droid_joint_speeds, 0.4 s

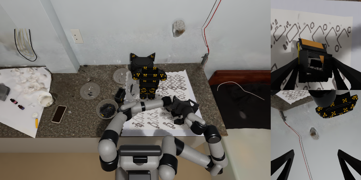R joints 27 75 123 -136 23 -47 -85, 274 -242 425, 93 0 -36, 10 96 27, 89. L joints -61 -18 -67 -75 52 60 -9, 356 -320 80, 5 -54 -84, -100 -10 1, 65. Camera -121 22 1140, 54 -1 -84, -1 -100 0

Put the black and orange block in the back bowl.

[0.00, 0.00, 0.00, 0.00, 0.00, 0.00, 0.00, 0.00, -0.10, 0.01, 0.10, -0.06, 0.07, 0.10, 0.00, 0.73]
